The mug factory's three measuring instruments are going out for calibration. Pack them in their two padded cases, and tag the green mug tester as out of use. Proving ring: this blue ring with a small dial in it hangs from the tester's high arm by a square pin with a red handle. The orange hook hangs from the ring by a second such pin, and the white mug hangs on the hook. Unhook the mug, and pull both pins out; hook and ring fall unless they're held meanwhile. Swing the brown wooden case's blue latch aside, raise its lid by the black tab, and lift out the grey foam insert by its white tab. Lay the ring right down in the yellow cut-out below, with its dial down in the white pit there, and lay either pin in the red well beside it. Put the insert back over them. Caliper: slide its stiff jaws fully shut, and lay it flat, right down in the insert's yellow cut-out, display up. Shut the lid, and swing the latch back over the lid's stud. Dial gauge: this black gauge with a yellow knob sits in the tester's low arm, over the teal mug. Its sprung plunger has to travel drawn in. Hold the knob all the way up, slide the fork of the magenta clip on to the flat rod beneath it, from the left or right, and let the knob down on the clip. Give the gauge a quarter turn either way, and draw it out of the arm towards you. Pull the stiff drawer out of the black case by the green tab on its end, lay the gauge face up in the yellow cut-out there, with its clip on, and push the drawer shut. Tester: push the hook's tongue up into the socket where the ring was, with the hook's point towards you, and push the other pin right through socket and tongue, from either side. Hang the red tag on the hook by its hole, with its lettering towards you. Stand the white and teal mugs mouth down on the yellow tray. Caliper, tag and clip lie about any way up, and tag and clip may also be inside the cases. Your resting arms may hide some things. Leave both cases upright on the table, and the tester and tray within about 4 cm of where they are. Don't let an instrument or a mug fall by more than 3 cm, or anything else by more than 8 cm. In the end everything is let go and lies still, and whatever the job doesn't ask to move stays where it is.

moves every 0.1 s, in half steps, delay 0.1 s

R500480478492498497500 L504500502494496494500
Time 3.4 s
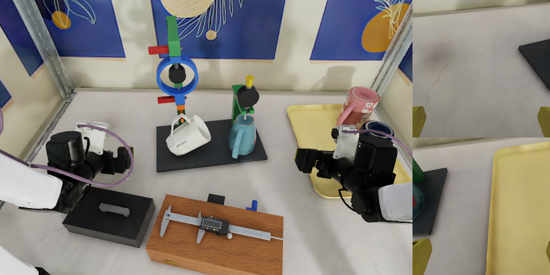C546 R572631365485543589598516509093 L433632374512541590599504485094

R501460456481498493500 L508498503485490489500
R500438440477496490500 L513494507479486483500
R501448454481496489500 L511480513487486485500
R502464450473494490500 L507470518489482485500
R501480436463494489500 L505478514485480483500
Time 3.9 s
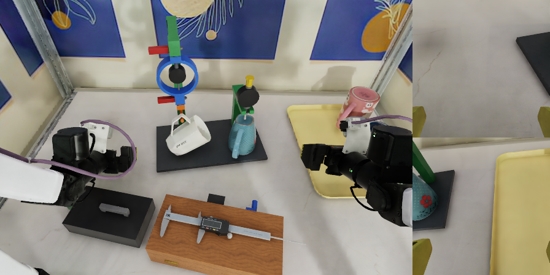C546 R572620358485548586599514509093 L435634374512550586599497488094

R502464424461494487500 L509478513481478481500
R504460442473496488500 L505476514487482485500
R505464437471496488500 L505478510487480485500
R505472427465496486500 L507480508483480483500
R504456419463494487500 L511476511481478481500
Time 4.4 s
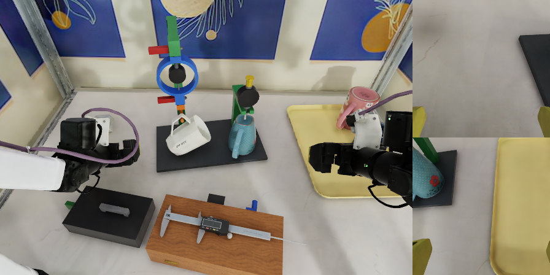C546 R572613348486563576599511510093 L436635374509560580599487498094

R503456438473494488500 L507470514489482485500
R503458432473494488500 L507476510487480485500
R502464422467494486500 L506482506483480485500
R504450414465494486500 L511478509479478483500
R503454432475494488500 L509478511485482487500
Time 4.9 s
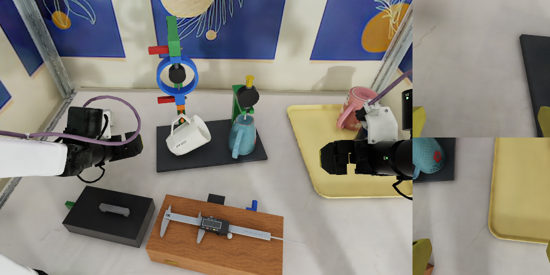C546 R572604338488576564599507510093 L439633375509568573597478509094

R501460426473494488500 L507488508483482487500
R500464416467492488500 L508500501477482486500
R499448410465492486500 L510500503473480484500
R501460430473492488500 L510496505479484487500
R498488446477494492500 L516498501475482482500
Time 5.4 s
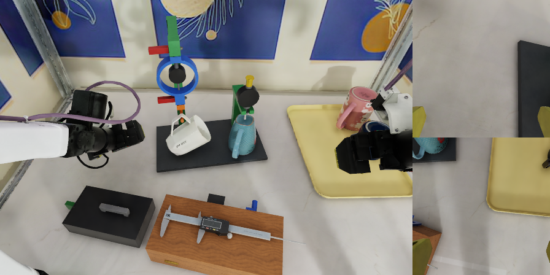C546 R573592327492584554599502512093 L440630377508574567593471521094

R501510460482496495500 L522502498466478476500
R500506474488496495500 L528500502460476473500
R499500484494496496500 L530498502458474469500
R499496488496496496500 L531502492456474467500
R499494492 L531506486452472467500
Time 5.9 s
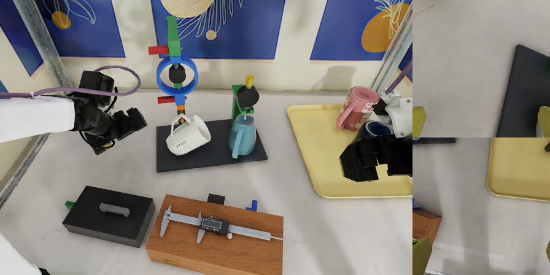C546 R573593322493588546599501512093 L443629380510583555585464538094

R500494496 L529508482450472468500
L527506484450472468500
L527504482449472466500
L527504480449470466500
L523502480449470466500
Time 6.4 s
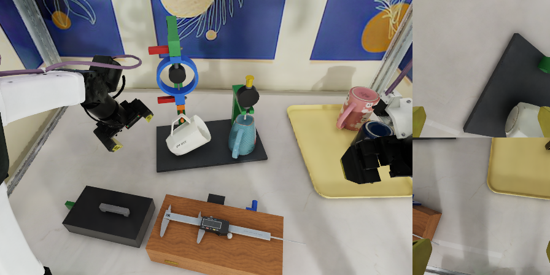C546 R573592321493589545599500514093 L449628381520591536571461559094

L519502481447468466500
L521500480447470466500
L521500480447470466500
L522498478445470466500
L524498476445470466500
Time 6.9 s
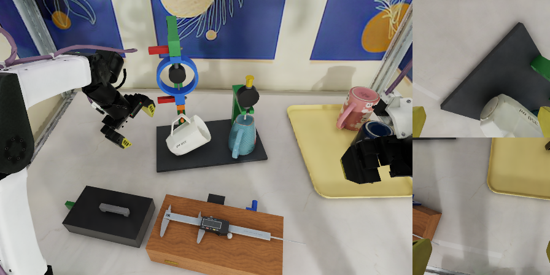C546 R573592321493589546599500514093 L453627383534592519552465578094

L524496476443470466500
L524496474443470466500
L524494476443470466500
L524492474441470464500
L526490476441470464500
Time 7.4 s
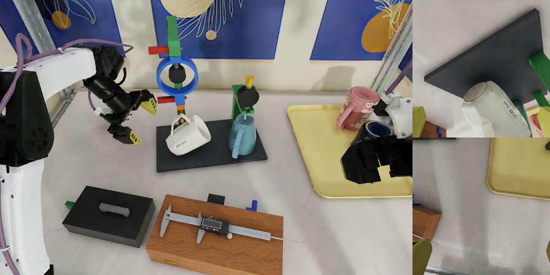C546 R573592321493589546599500514093 L458627385549587504533477592094

L526490476441470464500
L526488476441468464500
L528486476439468462500
L527484480439468462500
L527484482439468462500
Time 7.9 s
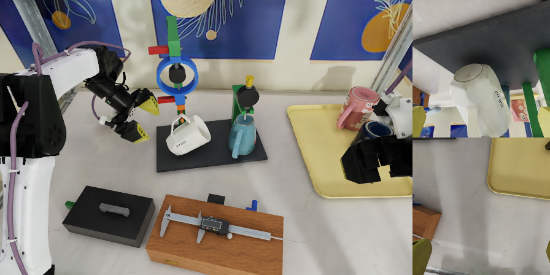C546 R573592321493589546599500514093 L462626385565576493515496599094

L527490480450476470500
L526496478458482477500
L526498478467486482500
L524502478471490486500
L523510480473492488500
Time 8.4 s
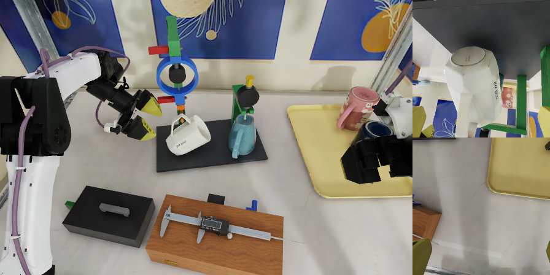C546 R573592321493589546599500514093 L466625385575566489504511599094

L525510482477494488500
L529514482477494490500
L527514480479496489500
L523510482481496491500
L519504485483498491500
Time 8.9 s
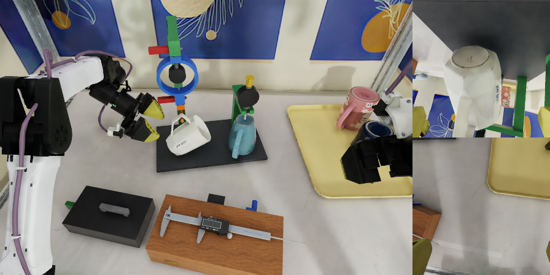C546 R573592321493589546599500514093 L468626385577563489501516599094

L515502485485498493500
L515500483485498493500
L513500483485498493500
L513502483486500495500
L509500487490500497500
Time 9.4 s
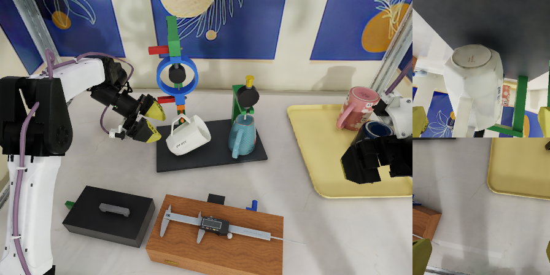C546 R573592321493589546599500514093 L469627384578561488501518598094

L505502490490500499500
L499504492492500499500
L498504494494500500500
hold
L498496500
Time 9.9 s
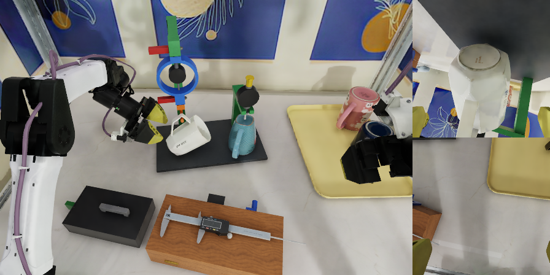C546 R573592321493589546599500514093 L470627382579560485501523597094

L498496502
L498496504
L498496504
L498496504
L498496502
hold
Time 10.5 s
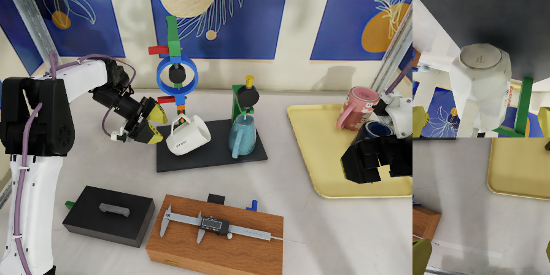C546 R573592321493589546599500514093 L470627382579560485501523597094

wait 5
L508506503
L518514505
L526522502
L534528502
L538536497500500502500
L536534497
L532532500
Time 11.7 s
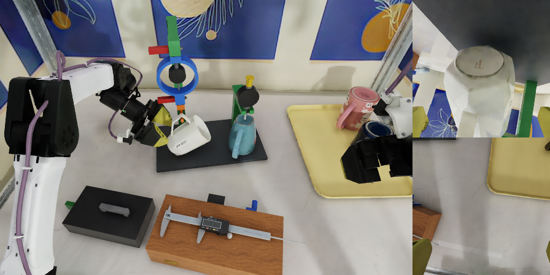C546 R573592321493589546599500514093 L475630382579560484502523597094

L528526500502498504500
L524522502
L516514503
L514514501
L512514499
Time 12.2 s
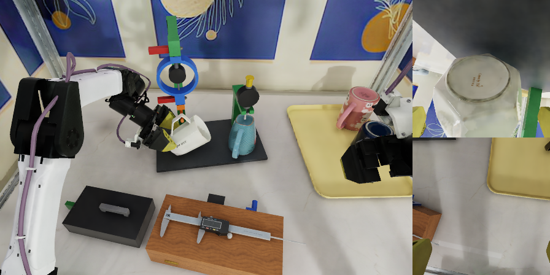C546 R573592321493589546599500514093 L479634381578560483502524597094

L516514497
L518512495502500504500
L516508497
L510504501
L504504502
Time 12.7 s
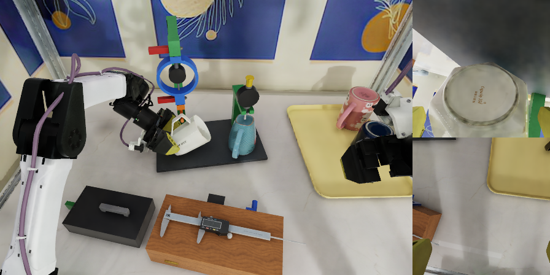C546 R573592321493589546599500514093 L481636380578560482502525597094

L502504502
L502502502
L502504502
hold
L502496502
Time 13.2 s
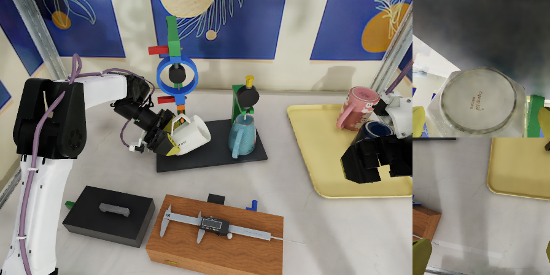C546 R573592321493589546599500514093 L481637380578561483502525597094

L502490502
L500488502
L500488502
L500492500
hold
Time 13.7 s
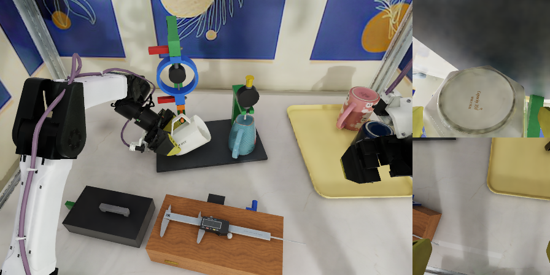C546 R573592321493589546599500514093 L482637380577562484501524597094

hold
hold
L500500500500500500465
L500500500500500500465
L500500500500500500482
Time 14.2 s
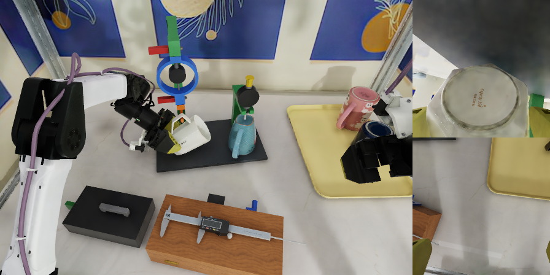C546 R573592321493589546599500514093 L482636380577562484501524597077

L500500498500500500484
L500500498500500500484
L500500500500500500484
hold
hold
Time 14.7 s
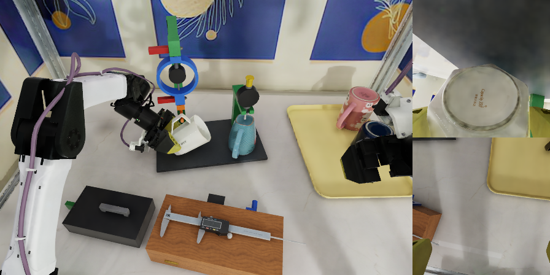C546 R573592321493589546599500514093 L482636380577562484501524597076

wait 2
L500488500
L500478498498500500490
L500466498
L500456500500500500490
L500456502
L504458502
L506458500501500492490
L508458501501500492490
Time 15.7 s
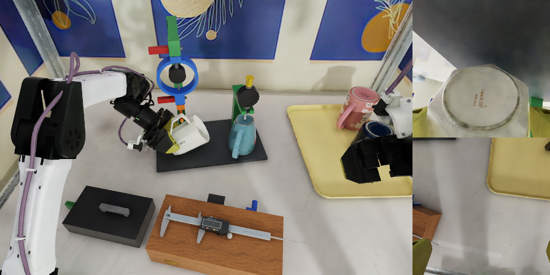C546 R573592321493589546599500514093 L480636380575564484500524597076

L508458501501500492490
L508458501501500492490
L508460501501500492490
L508466499501500492490
L506474500501500492490
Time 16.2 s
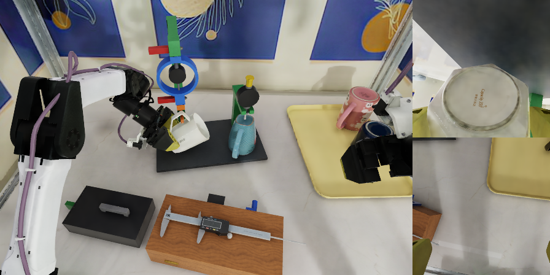C546 R573592321493589546599500514093 L481634380575564484500524597076

L506484500499500492490
L506494500
hold
hold
L500504500
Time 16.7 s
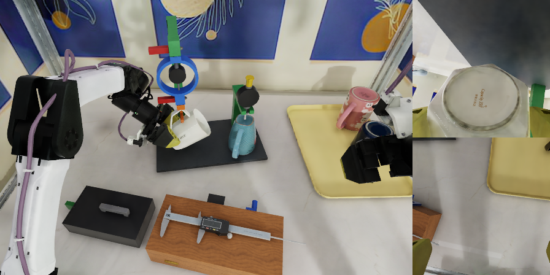C546 R573592321493589546599500514093 L481631380577562484501524597076

L500506502
L498506502
L498506502
L498506502
L498506500
L500506500
L498506500
L500506500
L500506500
L498506500
L500506500
L498506500
L498506500
L500506500
L498506500
L498504500
L498504498
L498506498
L503508482502500500490
L507508463504498500490
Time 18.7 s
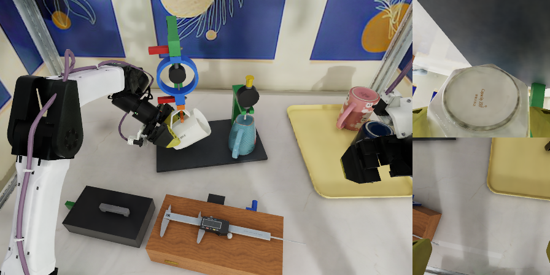C546 R573592321493589546599500514093 L482631380577562484501523597076

L510500439504500500490
L515476431508502499490
L517468457512504501490
L512472441514512503490
L505470437519516507490
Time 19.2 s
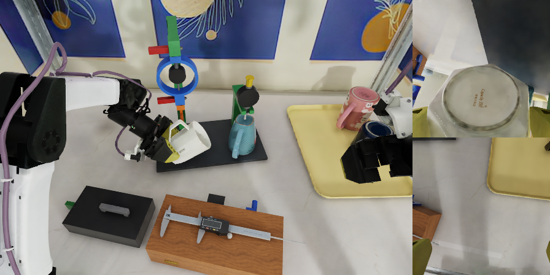C546 R573592321493589546599500514093 L482632368578561483500526597076

L497460424523520506490
L496458448525518506490
L498458446529522506490
L495468434531526508490
L493476426527526510490
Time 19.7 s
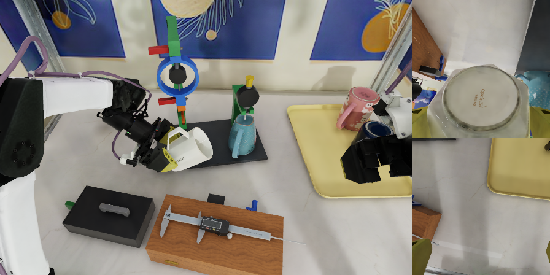C546 R573592321493589546599500514093 L482626356576562482509517598076

L497472428535532510490
L499470432541536507490
L501474434545538507490
L504476440545540507490
L509480455546540505490
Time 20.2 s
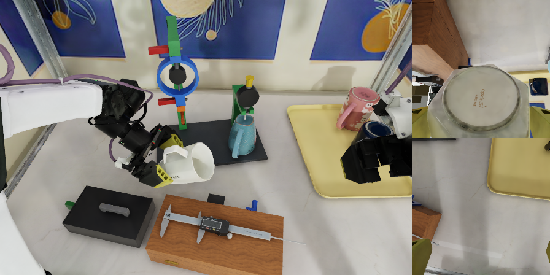C546 R573592321493589546599500514093 L483620342572567481527497596076

L512482467548540505490
L515484479548538505490
L519484489552538502490
L526480498554536500490
L531476508556536498490
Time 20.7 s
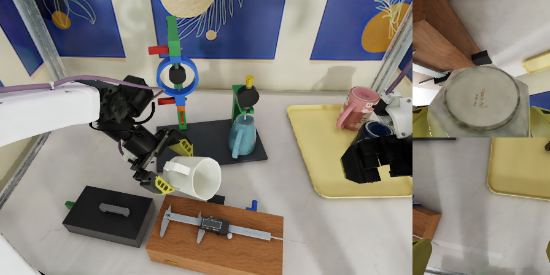C546 R573592321493589546599500514093 L487616334569570481548476584076

L537472517558536496490
L542466529562534494490
L551458540566534491490
L560448550569534489490
L568444555571534487490
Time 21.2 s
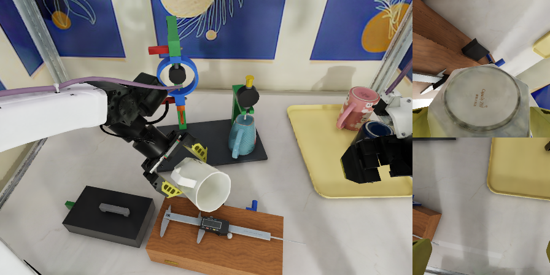C546 R573592321493589546599500514093 L494614332567572482563457564076

L572448557569532487490
L577456561569530489490
L581462564567530489490
L585464568567528489490
L589460570569528487490
